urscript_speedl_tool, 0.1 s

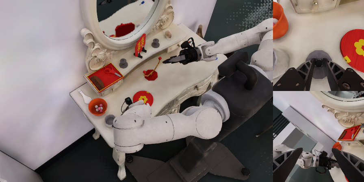R 164 946 759, -93 -9 -35, -28 80 53, 74. L -50 1198 591, -24 86 44, 87 0 49, 20. Camera 1357, 0 85 52, 100 0 0

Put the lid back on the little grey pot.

speedl(in_tool([0.000, 0.000, 0.000, 0.00, 0.00, 0.00]), a=5) # right
rq_move(23) # right
speedl(in_tool([0.000, 0.000, 0.000, 0.00, 0.00, 0.00]), a=5) # left
rq_move(255) # left
